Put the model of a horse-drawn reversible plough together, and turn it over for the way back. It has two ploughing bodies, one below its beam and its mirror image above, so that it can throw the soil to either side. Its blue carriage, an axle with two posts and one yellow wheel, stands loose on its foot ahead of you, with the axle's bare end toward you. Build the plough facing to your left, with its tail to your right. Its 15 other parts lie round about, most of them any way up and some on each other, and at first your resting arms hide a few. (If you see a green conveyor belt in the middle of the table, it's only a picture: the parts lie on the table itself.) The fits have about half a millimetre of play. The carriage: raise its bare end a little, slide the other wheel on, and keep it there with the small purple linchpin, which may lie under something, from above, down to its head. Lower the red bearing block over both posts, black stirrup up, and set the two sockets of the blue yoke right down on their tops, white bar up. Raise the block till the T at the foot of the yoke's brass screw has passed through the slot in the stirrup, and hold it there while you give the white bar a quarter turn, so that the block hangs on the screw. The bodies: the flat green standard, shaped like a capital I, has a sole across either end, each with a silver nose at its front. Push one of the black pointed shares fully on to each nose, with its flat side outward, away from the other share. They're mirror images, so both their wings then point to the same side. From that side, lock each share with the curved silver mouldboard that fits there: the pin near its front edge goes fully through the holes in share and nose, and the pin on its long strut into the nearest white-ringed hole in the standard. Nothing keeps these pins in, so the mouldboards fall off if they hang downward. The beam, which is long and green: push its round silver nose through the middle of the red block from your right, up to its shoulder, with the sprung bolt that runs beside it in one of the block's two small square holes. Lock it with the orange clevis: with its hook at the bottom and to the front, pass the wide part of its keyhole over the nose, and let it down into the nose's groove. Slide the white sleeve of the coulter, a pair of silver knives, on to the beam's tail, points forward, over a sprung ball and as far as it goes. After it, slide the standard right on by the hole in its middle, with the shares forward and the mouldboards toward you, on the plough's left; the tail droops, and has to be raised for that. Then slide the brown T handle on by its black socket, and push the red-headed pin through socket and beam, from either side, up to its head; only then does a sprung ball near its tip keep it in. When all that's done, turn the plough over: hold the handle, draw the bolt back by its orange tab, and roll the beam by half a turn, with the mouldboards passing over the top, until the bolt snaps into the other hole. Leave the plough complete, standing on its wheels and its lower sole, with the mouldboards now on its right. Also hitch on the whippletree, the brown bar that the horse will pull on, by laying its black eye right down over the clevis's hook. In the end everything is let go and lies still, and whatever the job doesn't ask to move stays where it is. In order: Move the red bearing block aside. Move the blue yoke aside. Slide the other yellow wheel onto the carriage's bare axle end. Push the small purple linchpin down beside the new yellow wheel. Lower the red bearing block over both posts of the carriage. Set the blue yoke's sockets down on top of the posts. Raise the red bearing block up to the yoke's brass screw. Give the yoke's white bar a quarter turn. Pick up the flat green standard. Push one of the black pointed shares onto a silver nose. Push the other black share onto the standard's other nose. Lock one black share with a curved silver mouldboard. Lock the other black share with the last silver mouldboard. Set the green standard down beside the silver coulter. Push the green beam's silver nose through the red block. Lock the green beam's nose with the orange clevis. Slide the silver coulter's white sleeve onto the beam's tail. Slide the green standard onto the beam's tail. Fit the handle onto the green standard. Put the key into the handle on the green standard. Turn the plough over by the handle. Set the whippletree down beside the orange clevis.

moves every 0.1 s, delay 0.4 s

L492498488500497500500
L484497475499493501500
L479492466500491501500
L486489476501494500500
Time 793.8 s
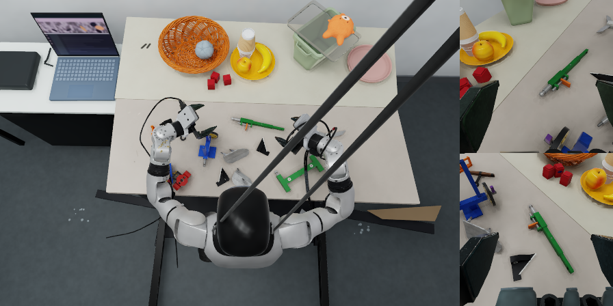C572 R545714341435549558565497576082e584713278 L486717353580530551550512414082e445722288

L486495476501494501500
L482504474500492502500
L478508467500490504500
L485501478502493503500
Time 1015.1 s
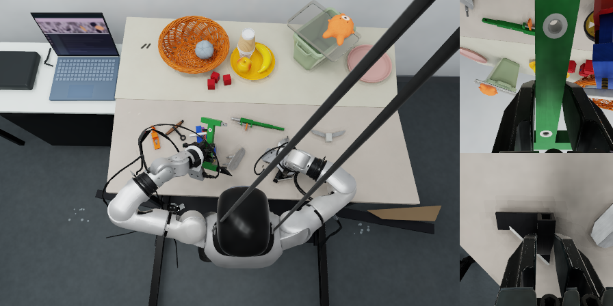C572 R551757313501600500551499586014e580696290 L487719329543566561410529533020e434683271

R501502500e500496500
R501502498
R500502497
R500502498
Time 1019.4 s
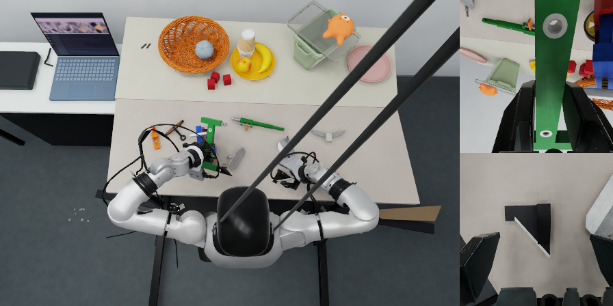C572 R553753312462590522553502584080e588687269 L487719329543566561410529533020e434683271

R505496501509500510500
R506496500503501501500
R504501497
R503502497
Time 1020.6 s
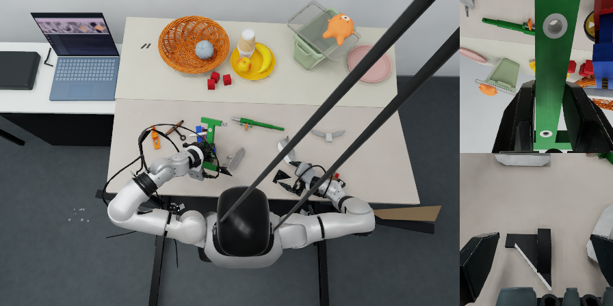C572 R551753314425550543550500586081e590696268 L487719329543566561410529533020e434683271

R497507502500500500462
R497508501499499499481
R497509501499499499492
R496509501
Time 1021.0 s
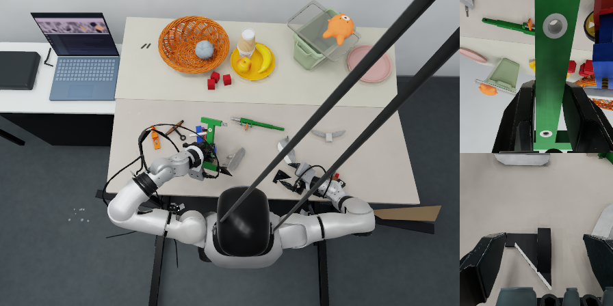C572 R551753313425550543550500586068e590696268 L487719329543566561410529533020e434683271

R495508503
R495508502
R495508502
R495508502
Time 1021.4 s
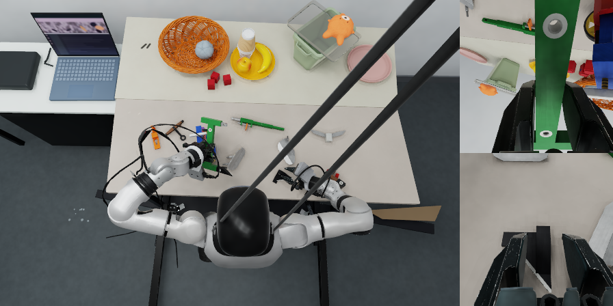C572 R550755314425550544551501586030e589698269 L487719329543566561410529533020e434683271

R495508502
R496508502
R497505501500499500470
R498503501500499500470
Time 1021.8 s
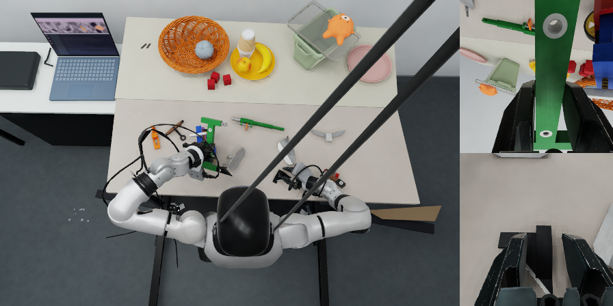C572 R549758315425550544551501586030e589701270 L487719329543566561410529533020e434683271

R498501500500499500483
R498501500500499500487
R498501499500499500487
R498501500500499500487
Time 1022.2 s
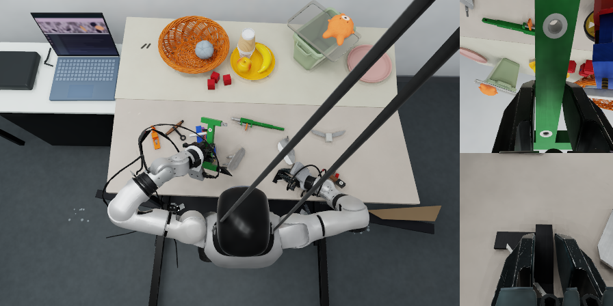C572 R548760316426550544551501586015e589703271 L487719329543566561410529533020e434683271

R498501500
hold
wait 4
R499488500501500499490 L511501494486497498490
R499474501502499499490 L522503489472494496490
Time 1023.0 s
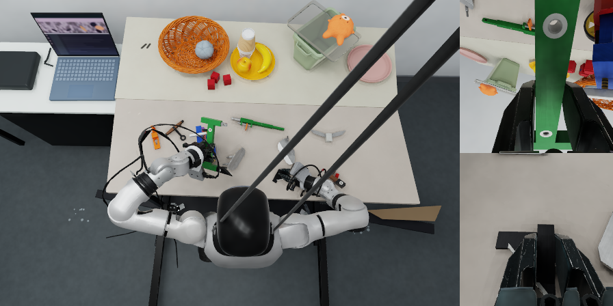C572 R548760316425550543550500586014e589702271 L487719329543566561410529533020e434683272

R493467509511491494490 L530506484462492493490
R483466518521482492490 L529508484459490492490
R478471521527476488490 L529515483459489492490
R480474522528476487490 L530520484459489492490
R481474524529476487490 L529528484460489492490
R482474524529476487490 L530530486460489492490
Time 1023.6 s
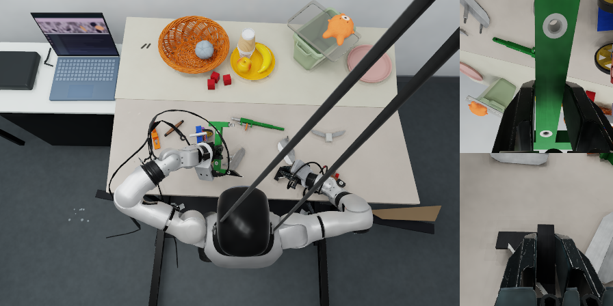C572 R547753318426552542545492589014e589698270 L495722325544581540410540517020e439680281

R482473523529476488490 L519518492474492495490
R482473523529476488490 L509504499489495497490e505510508
R481473523529476488490 L501496502499498498490e497504499
R482472523529476487490 L502495501
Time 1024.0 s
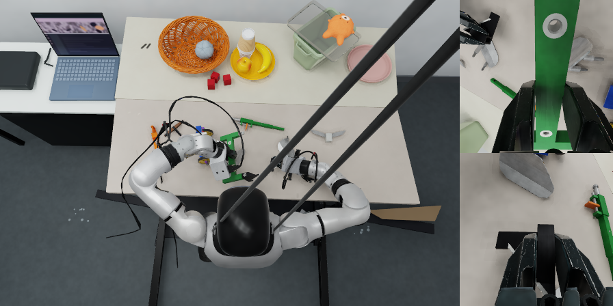C572 R539745325422551535514459590014e588698275 L506731318548588502413548485020e447680293

R482472523529476487490 L502494501
R483472523529476487490 L501495500
R481473521528476488490 L501496500
R481475520527477488490 L501497499
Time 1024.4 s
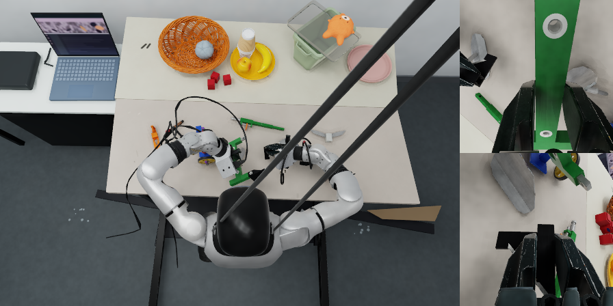C572 R532738333420552529481432571014e584699283 L509735317551586491416546471020e450684297

R481486510518484493490 L501498499
R481496502510492497490
R487497498505497500490
R490494498503498502490e501504499
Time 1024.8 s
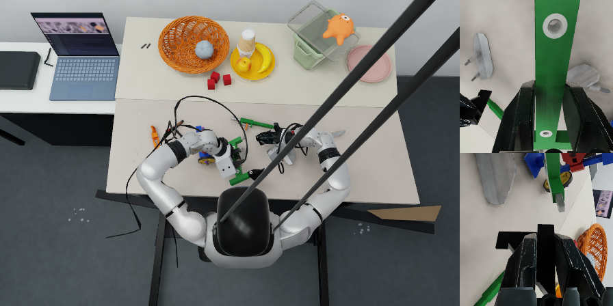C572 R524730340421556523453419536014e577699293 L509734318551585492416547472020e450684297

R495491500502499503490e500504499
R497490500502499503490
R497489500502498502490
R497491500502498502490
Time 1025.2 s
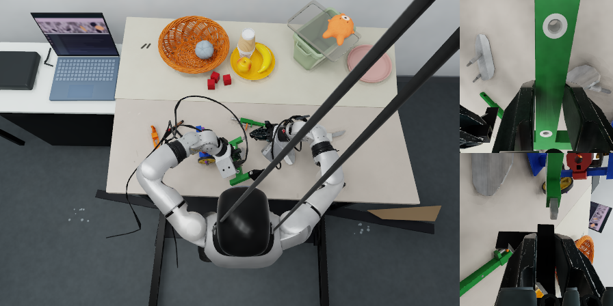C572 R520731342423559523445420523014e573699296 L509734317551585491416548473020e450684297

R498492500
R497494500
R498495500
R499497501
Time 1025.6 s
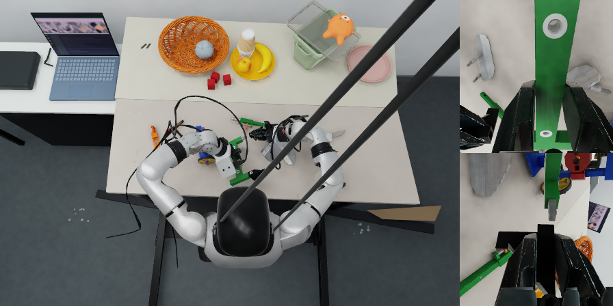C572 R519730342422559523445419522014e573700296 L509734317551585491416548472020e450684297

R500499500
hold
hold
hold
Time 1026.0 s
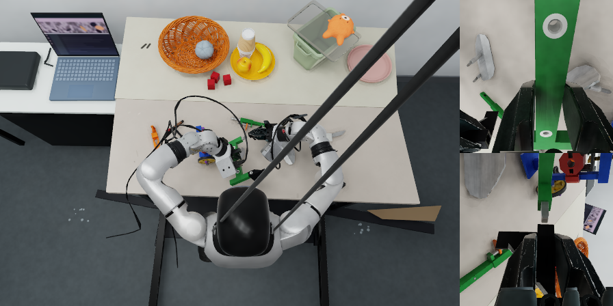C572 R518729342421557522447418520014e573700296 L509734317551585491416548472020e450684297

hold
R498502500500501499490
R495504499
R495505499
R497504499
R500503500
R501502500
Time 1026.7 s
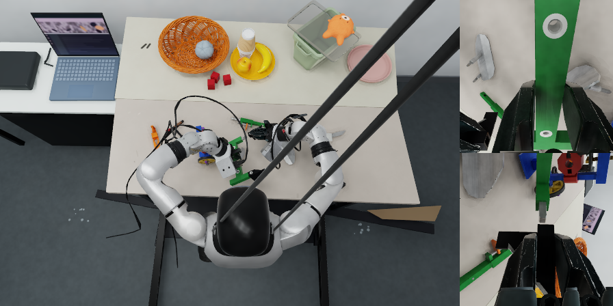C572 R518728342421557522447418520014e573700296 L509734317551585491416548472020e450684297

R501502500
R501502500
R501502500
hold
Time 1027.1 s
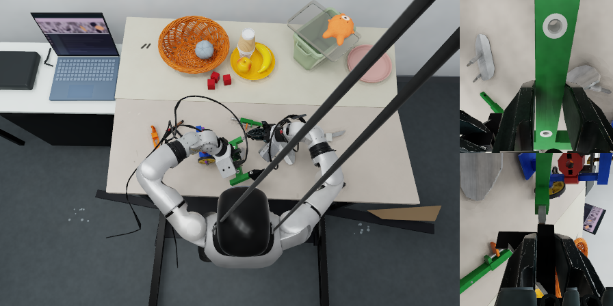C572 R517729341421557523446418520014e573700296 L509734317551585491416548472020e450684297

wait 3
R499500499
R498501499
R497501499
R497501499
R497501498
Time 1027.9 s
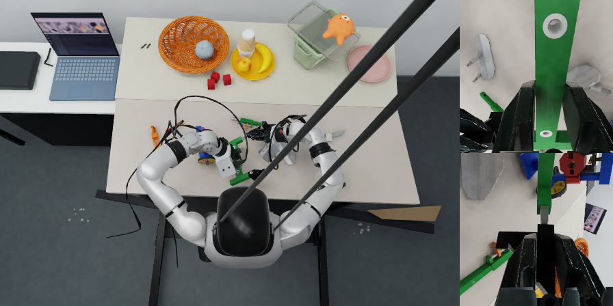C572 R517730341421557523446418521014e573701296 L509734317551585491416548472020e450684297

R497502498
R497501499
R497501499
R497501499
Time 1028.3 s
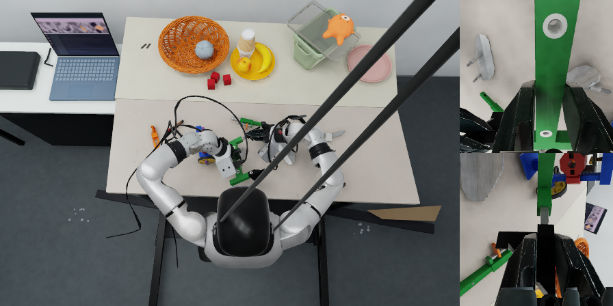C572 R516730341422557523446418521014e573701296 L509734317551585491416548472020e450684297

R498500499
hold
hold
R496501499
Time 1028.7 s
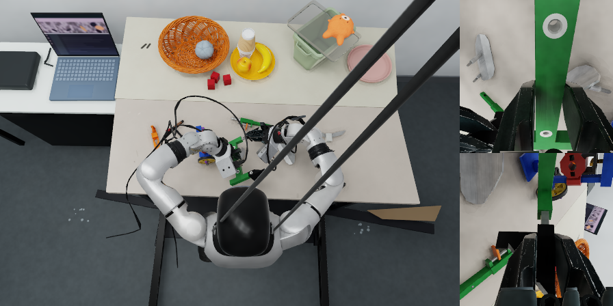C572 R516731341422558523446418521014e573701296 L509734317551585491416548472020e450684297

R494503498
R495503498
R494503498
R494503498
R494503498
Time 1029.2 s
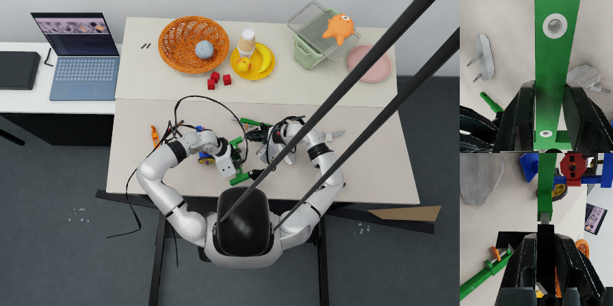C572 R515731341422558523446418521014e573701296 L509734317551585491416548472020e450684297

R495502499
R496502499
R496502499
R496502499
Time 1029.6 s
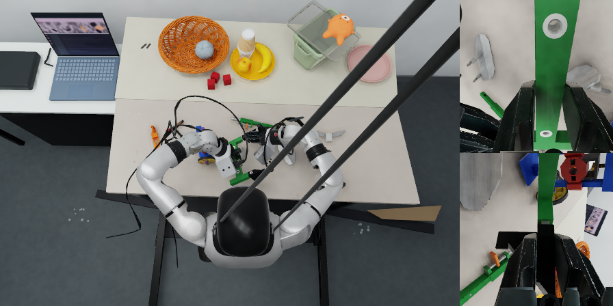C572 R513732340422557523446418521014e573702296 L509734317551585491416548472020e450684297

R496502499
R497501498
R498501498
R498501498
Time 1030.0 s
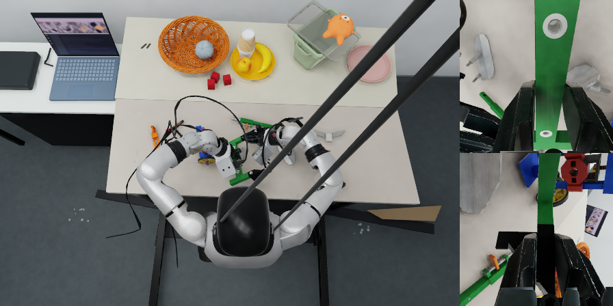C572 R512732340422557524446418521014e573702296 L509734317551586491416547472020e450684297

R498501499
R499501499
R499501499
hold
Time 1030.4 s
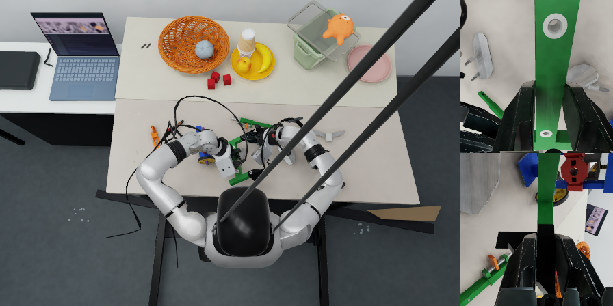C572 R512733340422557524446418521014e573702296 L509734318551586492416547472020e450684297

hold
R500500500
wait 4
R500500500500500500517
R500500500500500500517
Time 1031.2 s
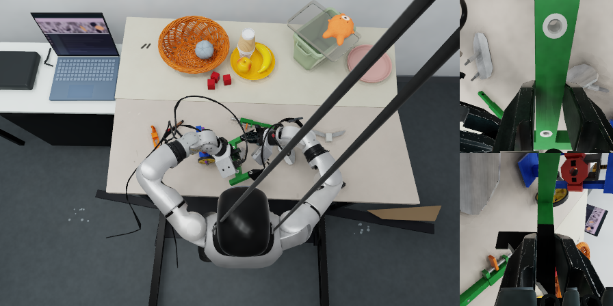C572 R512733340422557524447418521014e573703296 L509734318551586491416547472020e450684297

R500500501500501500513
R503500502 L496503501499498503490
R503500502 L496503501
R503500501 L497502501
L498502500
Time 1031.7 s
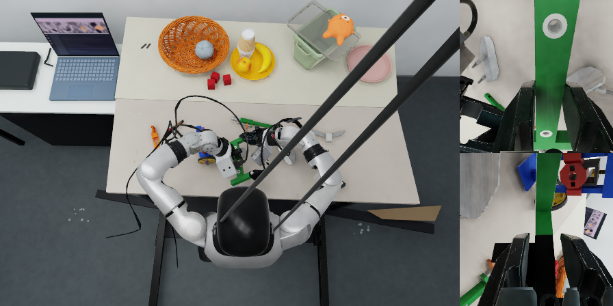C572 R511733339421557522447418520028e573703296 L510733317553584491417549473020e450684297

R503498500 L499501500
R504497499 L499501500
R513490495
R521484492
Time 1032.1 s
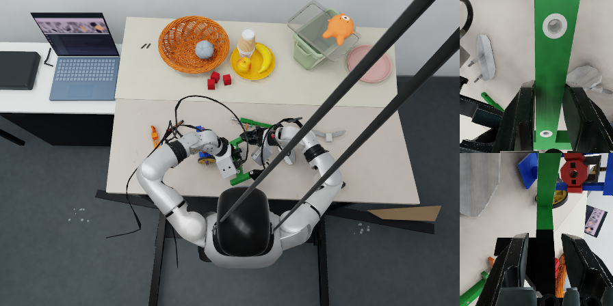C572 R511733340421557523447418521029e573703296 L510734317552585491417548472020e450684297

R525479490
R524478489
R514484492
R505490496
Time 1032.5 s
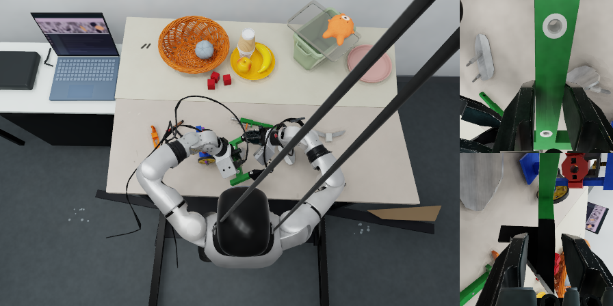C572 R514732340422558525446418522029e574702295 L509734317551585491416547472020e450684297

R499496499
R499497500
R499497501
R500497501
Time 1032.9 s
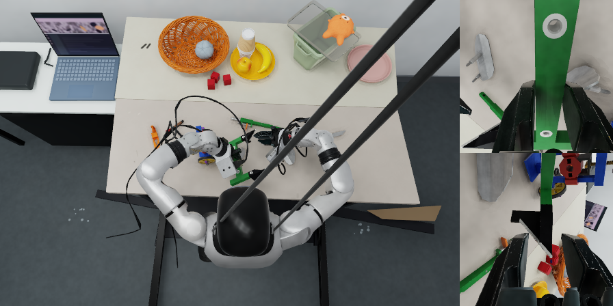C572 R523726337422558524446419522029e579698291 L509734317551585491416547472020e450684297

R500497500
R499498500
hold
hold
hold
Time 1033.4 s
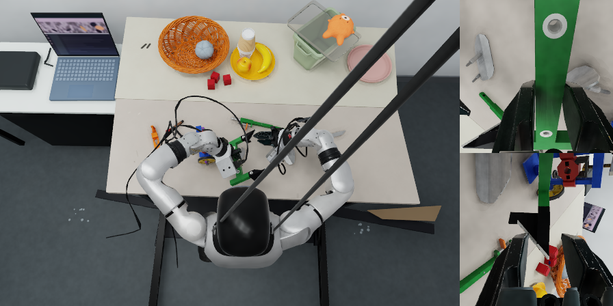C572 R522725336422557524446418521029e579697291 L509734317551585491416547472020e450684297

hold
R511492496
R521484493
R530479491
R530479490
R531484489497503503500
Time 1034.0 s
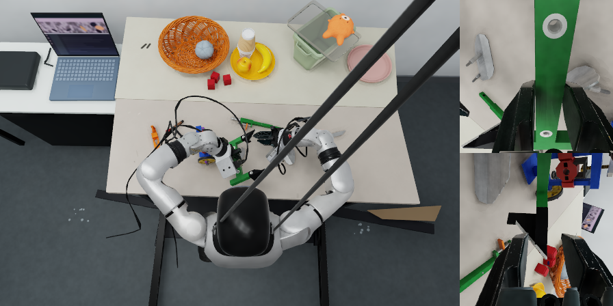C572 R523725336421557523447418521029e579697290 L509734317551585491416547472020e450684297

R531488490494506506500
R525502494488514513540
R519516497483521518540
R515524500480525521539
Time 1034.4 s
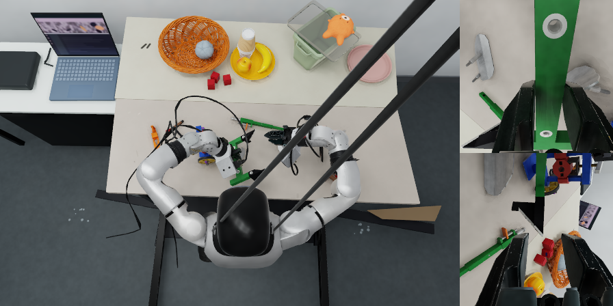C572 R532717334421557524447418520029e582694287 L509734317551585491416547472020e450684297

R511523502480526522520
R512523503480526523509 L511495501499491489490
R514524503480527523500 L523490501497482478490
R514525503480527523500 L530487501496475471490
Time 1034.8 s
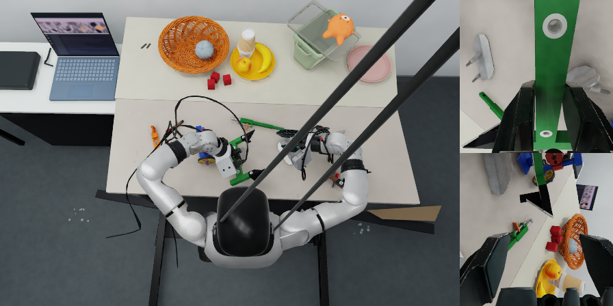C572 R541718332418549532465415541067e585693281 L509734317551585491416547472020e449684297

R515525502480527522500 L534485501496474469490
R516526502480527522500 L533490501496474469490
R516527501479527522500 L533494501496474469490
R516528501479527522500 L532500501496474469490
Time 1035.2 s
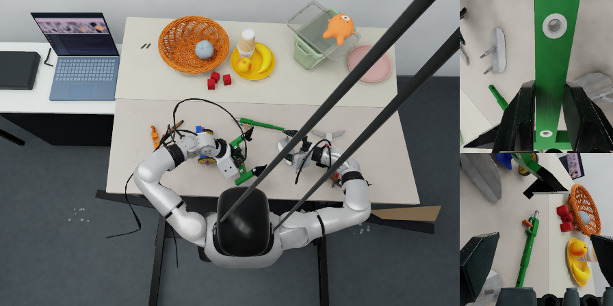C572 R545726333419535546504424565081e588696275 L513733318564576498429559460020e447685295

R515529500479527522500 L531502501497474469490
R516529499478527522500 L530505502497474469490
R516530498478526522500 L529506504498473470490e529561510
R516531498478526522500e501512491 L517501504500482480490e520543504
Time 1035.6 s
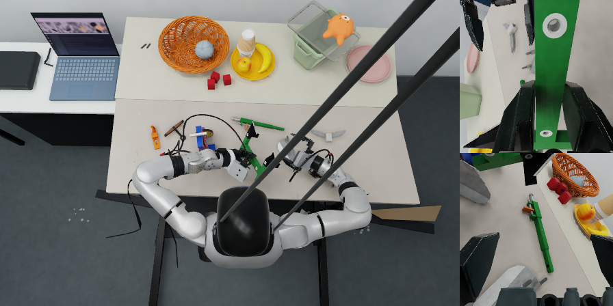C572 R550734334428527564544447572081e589698272 L525730319585548520472575440020e446692296

R515532497478526522500e501513491 L506494506503490490490
R510519498486517514500 L499489507505497497490
R504508499494508506500 L502494499502501498490
R501505497497502501500 L503495498
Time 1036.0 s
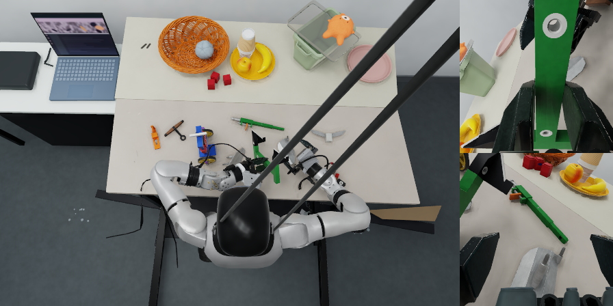C572 R555743335443527578576481562081e589701270 L536735318587520544517572433020e453707301

R500506495 L503495498
R500506495 L502496497
R500506495 L502497498
R500505496 L501498498
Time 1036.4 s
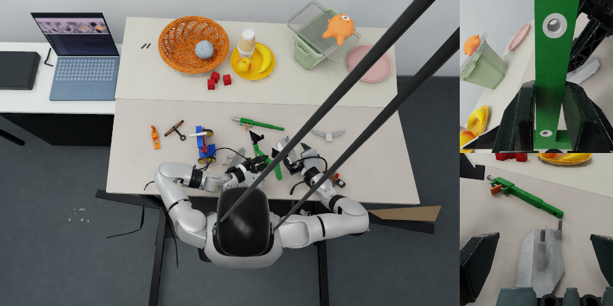C572 R558748336454530584588502547081e589704268 L536734321585515551525573436020e455711301

R500503497 L501499498
R500502498
R500502498
R500501499
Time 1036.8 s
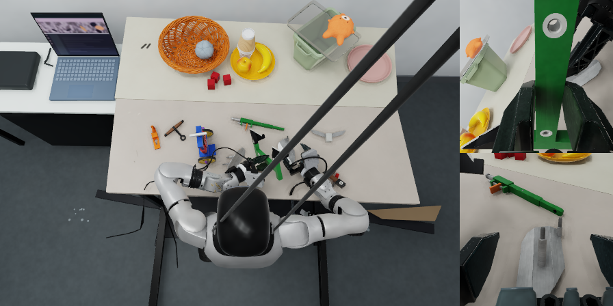C572 R558749335455531584588503547081e589704268 L537733321585514550525573437020e455711301

R500501499
hold
hold
R500501501500500500460
